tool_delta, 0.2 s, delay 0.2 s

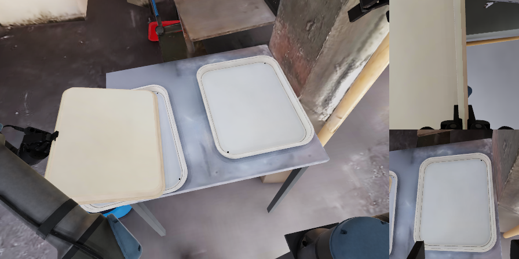R 312 255 419, -28 85 45, 95 20 23, 88. L -479 580 399, 84 -53 8, -52 -85 -14, 7. Camera 723, -6 82 57, 100 7 0

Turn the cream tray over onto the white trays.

L500563592537500500493
